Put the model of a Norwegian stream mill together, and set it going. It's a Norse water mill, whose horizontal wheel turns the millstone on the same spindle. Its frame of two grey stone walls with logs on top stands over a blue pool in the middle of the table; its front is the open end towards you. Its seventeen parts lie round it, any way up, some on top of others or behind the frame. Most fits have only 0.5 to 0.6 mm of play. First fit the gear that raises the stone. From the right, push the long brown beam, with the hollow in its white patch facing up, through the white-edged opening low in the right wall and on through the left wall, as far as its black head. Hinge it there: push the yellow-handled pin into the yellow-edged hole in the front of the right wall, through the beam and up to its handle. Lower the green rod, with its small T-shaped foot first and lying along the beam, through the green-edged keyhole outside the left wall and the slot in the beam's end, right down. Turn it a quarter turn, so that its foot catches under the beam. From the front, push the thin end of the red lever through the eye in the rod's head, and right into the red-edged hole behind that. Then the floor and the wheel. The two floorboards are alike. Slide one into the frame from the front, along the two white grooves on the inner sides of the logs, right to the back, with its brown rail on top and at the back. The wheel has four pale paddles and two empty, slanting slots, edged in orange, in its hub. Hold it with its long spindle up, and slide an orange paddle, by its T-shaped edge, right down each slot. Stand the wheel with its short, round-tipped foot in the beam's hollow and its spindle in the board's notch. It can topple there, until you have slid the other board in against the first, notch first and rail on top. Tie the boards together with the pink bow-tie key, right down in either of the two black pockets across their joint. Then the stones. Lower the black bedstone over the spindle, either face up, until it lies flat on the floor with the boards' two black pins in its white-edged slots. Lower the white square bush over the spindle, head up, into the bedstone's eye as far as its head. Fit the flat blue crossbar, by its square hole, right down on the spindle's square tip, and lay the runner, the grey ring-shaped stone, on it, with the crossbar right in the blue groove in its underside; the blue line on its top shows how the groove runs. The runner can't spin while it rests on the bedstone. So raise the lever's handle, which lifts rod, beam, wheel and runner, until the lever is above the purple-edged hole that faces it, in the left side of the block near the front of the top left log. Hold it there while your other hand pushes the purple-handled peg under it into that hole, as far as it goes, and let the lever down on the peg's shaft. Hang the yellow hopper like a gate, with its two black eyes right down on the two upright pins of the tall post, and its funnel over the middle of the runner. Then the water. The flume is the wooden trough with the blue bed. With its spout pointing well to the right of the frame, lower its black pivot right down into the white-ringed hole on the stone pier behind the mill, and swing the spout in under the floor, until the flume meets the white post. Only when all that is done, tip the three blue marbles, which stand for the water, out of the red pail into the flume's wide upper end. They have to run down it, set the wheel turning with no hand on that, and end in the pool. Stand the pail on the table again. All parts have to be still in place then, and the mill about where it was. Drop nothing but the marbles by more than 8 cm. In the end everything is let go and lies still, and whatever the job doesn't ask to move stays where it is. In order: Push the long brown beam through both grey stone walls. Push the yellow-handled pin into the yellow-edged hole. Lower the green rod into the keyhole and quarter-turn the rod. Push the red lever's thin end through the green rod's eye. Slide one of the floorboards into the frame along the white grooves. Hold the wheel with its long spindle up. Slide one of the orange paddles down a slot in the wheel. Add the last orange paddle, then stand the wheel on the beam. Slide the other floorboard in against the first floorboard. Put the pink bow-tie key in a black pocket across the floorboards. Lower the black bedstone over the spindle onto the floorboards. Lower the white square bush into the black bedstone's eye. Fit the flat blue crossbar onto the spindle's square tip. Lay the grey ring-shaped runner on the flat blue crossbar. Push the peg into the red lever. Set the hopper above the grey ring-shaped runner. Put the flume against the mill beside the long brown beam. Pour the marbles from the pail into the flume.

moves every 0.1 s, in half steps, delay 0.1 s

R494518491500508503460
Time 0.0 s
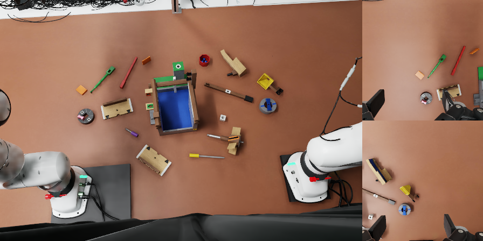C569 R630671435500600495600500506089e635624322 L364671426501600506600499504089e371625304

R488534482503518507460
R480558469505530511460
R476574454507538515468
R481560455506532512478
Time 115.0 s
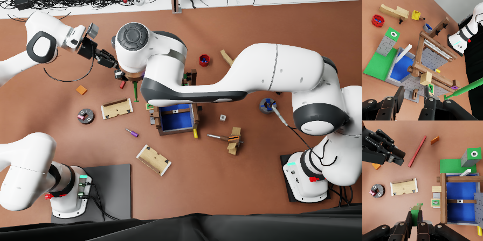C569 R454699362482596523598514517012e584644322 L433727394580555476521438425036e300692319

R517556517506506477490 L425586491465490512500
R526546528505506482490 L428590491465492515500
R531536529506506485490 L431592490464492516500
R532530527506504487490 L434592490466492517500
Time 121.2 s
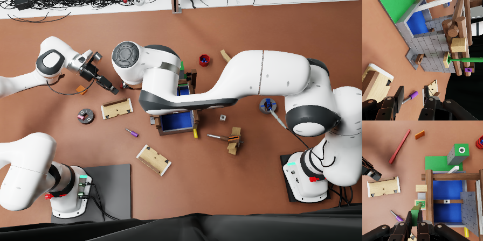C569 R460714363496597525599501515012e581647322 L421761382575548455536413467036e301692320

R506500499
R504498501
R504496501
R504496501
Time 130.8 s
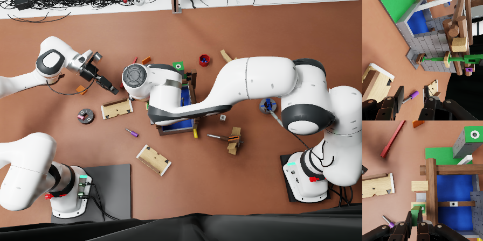C569 R461738363495596526599502514012e579649323 L421761382575548455536413467036e301691320

R503504500
R503504500
R503504500
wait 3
R501506498
R501508498
R501512498
R501514498
R501516498
R500518500
R499516502
R499512502
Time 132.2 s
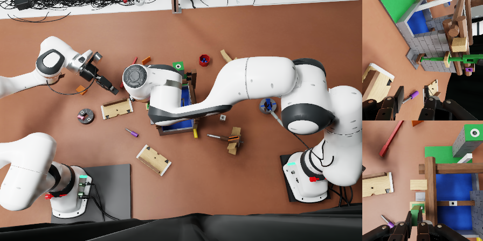C569 R461739363495597525599501514012e579649324 L421761382575548455536413467036e301691320

R498510503
R498508503
R498508503
R498508503
R498508503
R499506502
R497506500
hold
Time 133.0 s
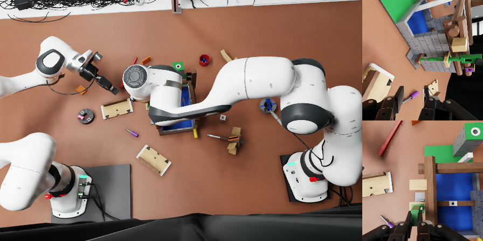C569 R461740363496597525599501514012e579649324 L421761382575548455536413467036e301691320

R497496500
R497492500
R497492500
R497492500
R497496500
R497500500
R497504500
R497510500
R497514500
R497518500
R497520500
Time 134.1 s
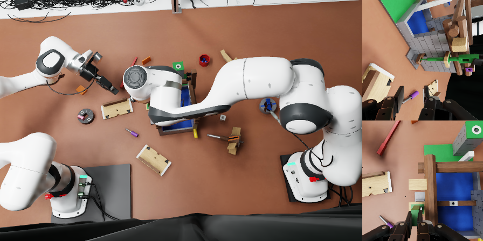C569 R461742363496597525599501514012e579650324 L421761382575548455536413467036e301691320

R497522500
R497518500
R497512500
R497506500
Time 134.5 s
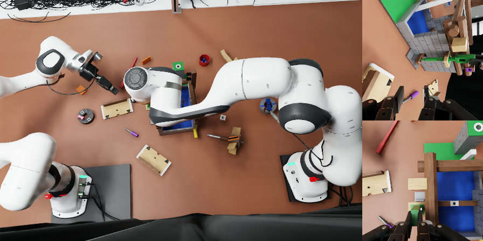C569 R461744363496597524599501514012e578650324 L421761382575548455536413467036e301691320

R497504500
R497504500
R497504500
R497504500
R499504502
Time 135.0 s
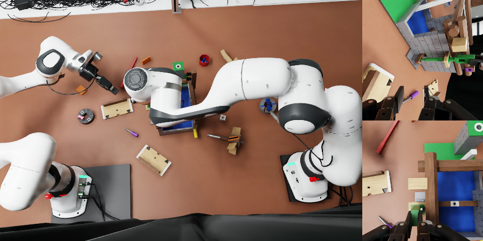C569 R461744363496597525599501514012e578650324 L421761382575548455536413467036e301691320

R499504502
R500504500
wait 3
R500504500500490500490
R500504500500482500490
R500502500500466500490
R500502500500456500490
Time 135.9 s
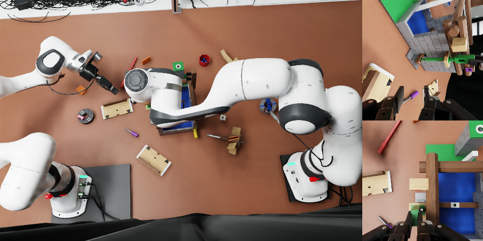C569 R461744363495596526598501518012e579650324 L421761382575548455536413467036e301691320

R500502500497448500490
R500502500497446500490
R502502501497444500490
R500502500497442500490
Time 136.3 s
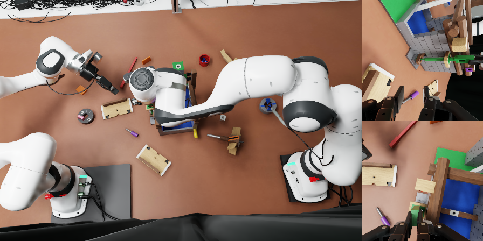C569 R461744363489596524592500539012e581648325 L421761382575548455536413467036e301691320

R500502500497442500490
R500502500497442500490
R500502500497442500490
R501502498497442500490
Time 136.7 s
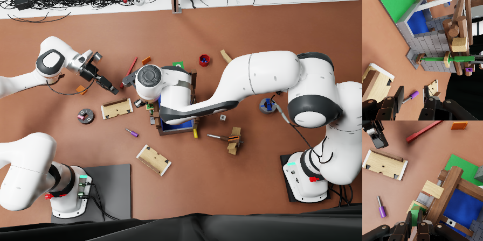C569 R461744363484596521578499563012e584646327 L421761382575548455536413467036e301691320

R503502500496442502490
R503502500494444501490
R503502500494444501490
R503502500496444499490
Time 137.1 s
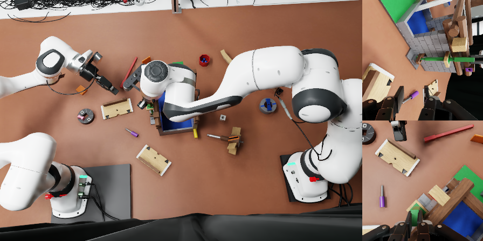C569 R461744363478596516558499582012e587645330 L421761382575548455536413467036e301691320

R503502500496444499490
R503502500496442499490
R503502500496442499490
R503502500496442499490
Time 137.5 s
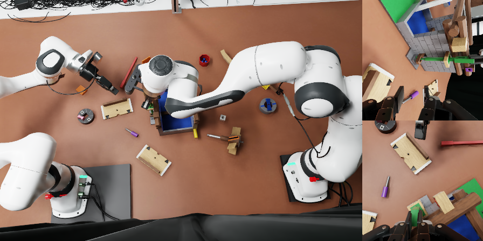C569 R461744363475596510534499594012e589645333 L421761382575548455536413467036e301691320

R502502501496444499490
R502502501496444499490
R502500501494444498490
R502500501494442498490
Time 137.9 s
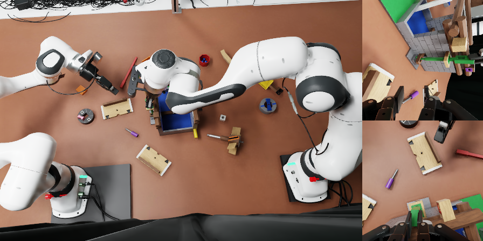C569 R461744363473596504507498600012e590646337 L421761382575548455536413467036e301691320

R502500501495458497490
R502500501493474495490
R503500500493484495490
R503500500493490495490
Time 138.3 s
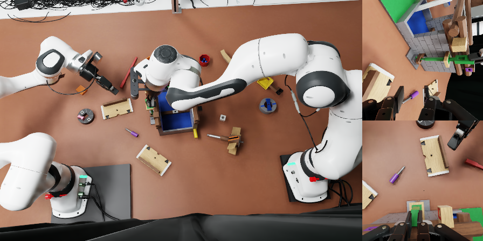C569 R461744363472596499490498599012e591647339 L421761382575548455536413467036e301691320

R503500500493492495490
R503500500493494495490
R503500500493496495490
R503500500493498495490
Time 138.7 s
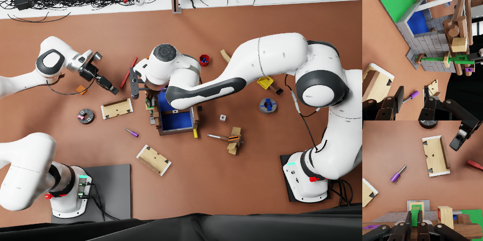C569 R461744364473596498487499599012e591647340 L421761382575548455536413467036e301691320

hold
hold
hold
hold
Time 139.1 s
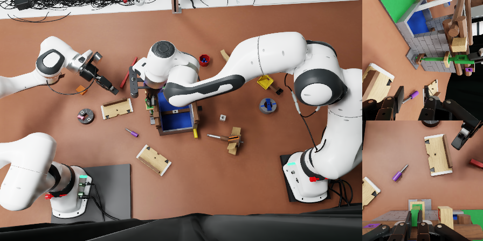C569 R461744364474596495486501599012e591649341 L421761382575548455536413467036e301691320

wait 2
R500500497 L502506521506496509494
R500498497 L504510540512492521494
R500498497502500501514 L505510565521488532500
R500498497502500501509 L504510581528486544500
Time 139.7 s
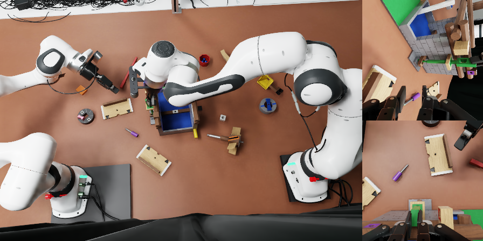C569 R461744364474596495486501599012e591649341 L421761385575551458539414466030e302689321

R504482498502500501509 L503508590531484549500
R507458500 L499508595534484553500
R512430504 L496510595534482553500
R519410508 L494514596535482551500
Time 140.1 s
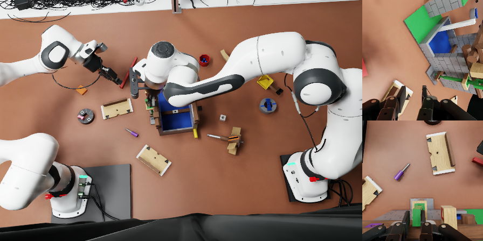C569 R461745362475597493486503599021e591648341 L423762397565570471559430460030e308678326

R538398515505504503500 L491518592534480549500
R554394516504508505500 L491524589533480547500
R556416515504508505500 L487526567525484537500
R574432516507510505500 L487532560523486533500
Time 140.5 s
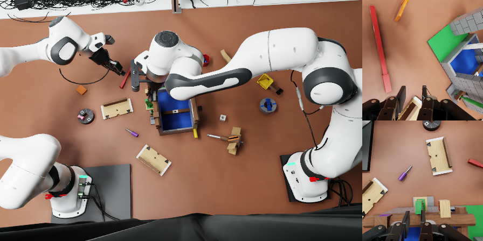C569 R464734363473596491488506599021e596644340 L424763410549586488576451457030e319665331

R587446515507512505500 L487536557522486531500
R599450516505512506500 L487540557525484530500
R606452523506514509500 L490546552525484530500
R610456528507516510500 L492550546525486530500
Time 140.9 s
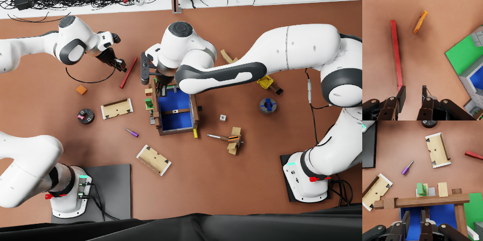C569 R475727364472595489493510599021e604636335 L424767418536593500585467459030e330657334

R611462530510516510500 L496552541525486530500
R586470524514514508500 L494538530519490521500
R586476524514514508500 L494538525519488521500
R588476525514514508500 L491544523521488522500
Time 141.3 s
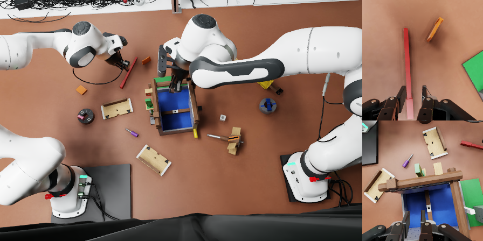C569 R488724366469594487499513599021e613629326 L425774423522597511591484461030e341653338

R599476530513516509500 L491554520523486523500
R580478532514514508500 L496544512517490517500
R585478536515514506500 L498528506510494510500
R591480537514516508500 L495516504506498502500e493512507
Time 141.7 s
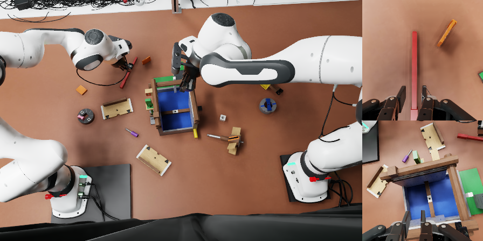C569 R498723367466593486503516599021e617625315 L425779425511597521594497465030e350650340

R603480538513516506500 L489512502e477516505
R585480536514514505500 L487516498
R589482533514514505500 L492516494
R592482529509514504500 L500518490
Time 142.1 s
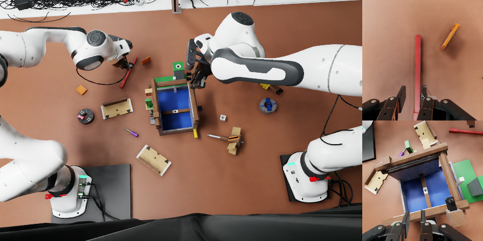C569 R509723371462592488509517598021e620623305 L423779427508597524594500466030e351650340

R607484529508516506500 L506516487
R586482524508512503500 L508512489e471522509
R587484522508512503500 L507506493e475518507
R589484519507512505500 L502502497
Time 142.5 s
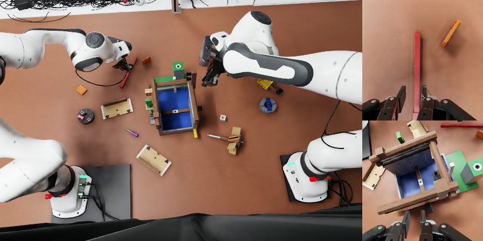C569 R521723374459591489514519597021e623622298 L424781426510597523594498466030e348652341

R600486522505514506500 L496502499
R582486519507510505500 L494500501
R582488519507512505500 L496498502
R585490518505512503500 L498496503
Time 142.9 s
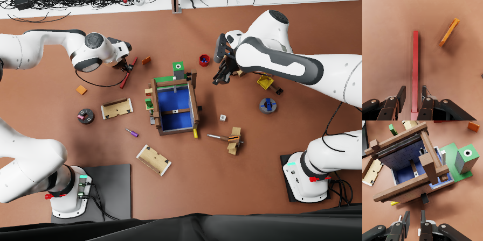C569 R532724377457589489519521596021e625622293 L424781425512597522594497466030e346654341

R598492520504514505500 L498498503
R578490518505510503500 L497498505e492506501
R576492517505510503500 L497498505e490508503
R572494516505510503500 L499498504
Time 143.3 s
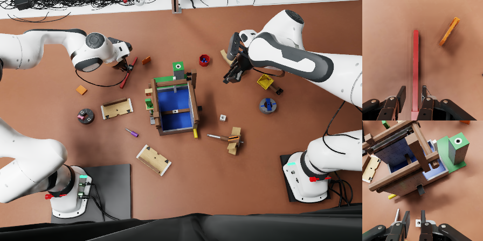C569 R543726379455588489523524594021e628623289 L424781425510597523594498466030e346654341

R571494518505510503500
R568494518505510503500 L503504500
R550490516505508503500 L503504500
R542488513508506503500
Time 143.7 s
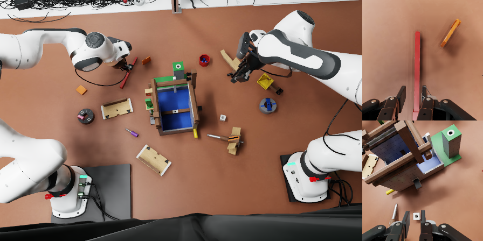C569 R551728381453588489526526593021e629623288 L423781426510597523594498466030e345654341

R539486510508506503500
R539484510506506502500
R539484510506506502500
R538484512506506502500
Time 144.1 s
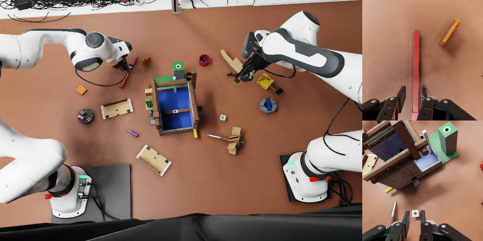C569 R555729381452587489528527592021e629623287 L424781426511597523594498466030e345655342

R536484511506506502500
R535484510506504502500 Le492506501
R530484509509504501500 Le492506501
R525484510509504501500
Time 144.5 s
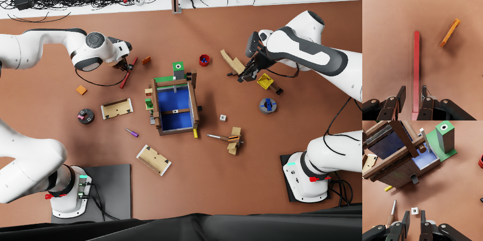C569 R558729382451586489529528591021e630623287 L424781426510597523594498466030e344655342

R520484509509504501500
R519482508507504500500
R516482509508504499500
R516482509508502499500
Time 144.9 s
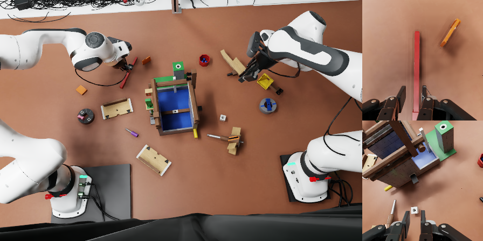C569 R559729382451586489529528591021e630623286 L423781426510597523594498466030e344655342

R516482509508502499500
R515486506507502500500
R514492505506502499500
R509498501
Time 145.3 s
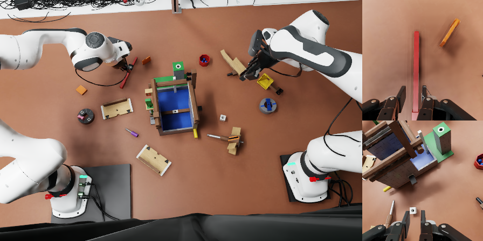C569 R560727383450586491530526592021e630623284 L424781426510597523594498466030e343655342

R504502501
hold
R500504503
R499504504
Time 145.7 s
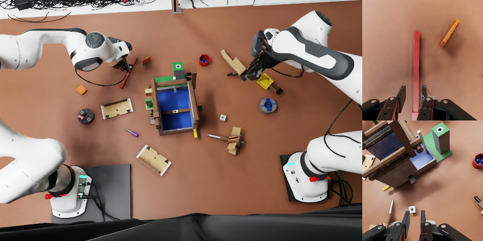C569 R561726382451587492530525592021e631624282 L424781426510597523594498466030e343656342

R499502504
R499502504
R499502504
R499502504
R499502504
R497502505
R497502505 L499506502500500503500
R497502505 L499514504
R498500503 L503522507
R496498502 L506530509
R496496502 L507536510
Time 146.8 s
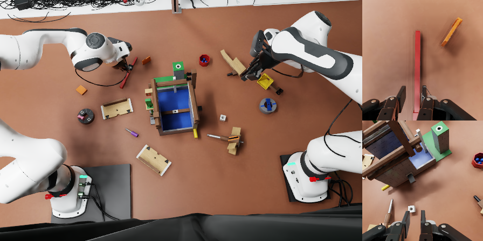C569 R561727383451587493530525592021e631623283 L423782426509597523594499466030e343656342

R496496502 L507536510
L507530510e497532522
L506526512e496530519
L506524512
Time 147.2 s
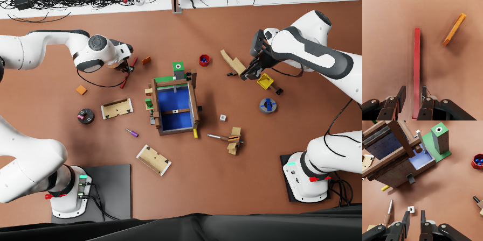C569 R561727383451587493530525592021e631623283 L423786427509597523594499466030e343659344

L507520510
L507520507
L507520507
L505516506e499518512
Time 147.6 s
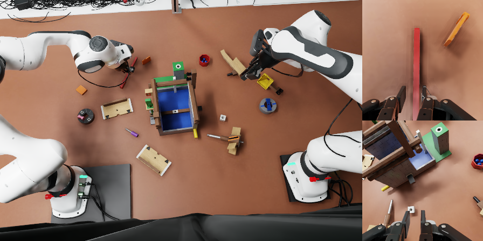C569 R561727383451587493530525592021e631623283 L424788427510597523594499466030e342662346

L505512506e500516510
L505508506
L507504505
L505502503
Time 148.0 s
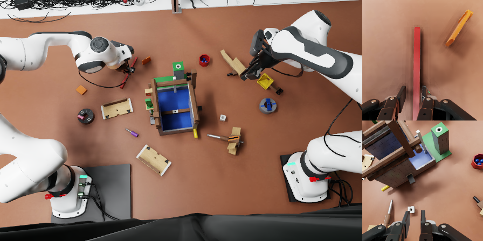C569 R561727383451587493530525592021e631623283 L424790428509597523594499466030e342664347

L506500502
L504500501
L504500501
hold
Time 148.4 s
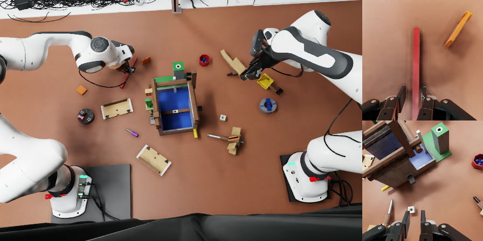C569 R561727383451587493530525592021e631623283 L424790428509597523594499466030e342664347

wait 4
L497504500
L499506502
L499506502
L499504502
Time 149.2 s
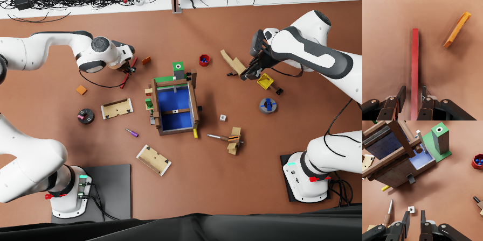C569 R561727383451587493530525592021e631623283 L424790428509597523594499466030e342665347

L499504502500502503470
L499502502500502503470
L500502500502502501473
L500500500500502500483
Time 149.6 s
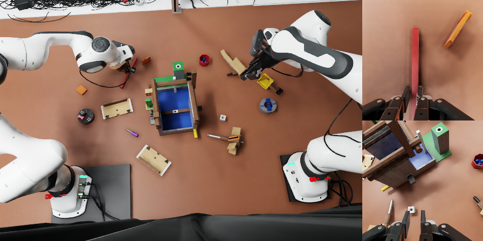C569 R561727383451587493530525592021e631623283 L424791428509597523594500466014e342665348

L497500500500500500490
L497500500500500500490
L498500499500500500490
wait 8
R486488502499506502509 L498482499
R471474506499510502509 L498462499
R450452511498518503507 L503436500501494496490
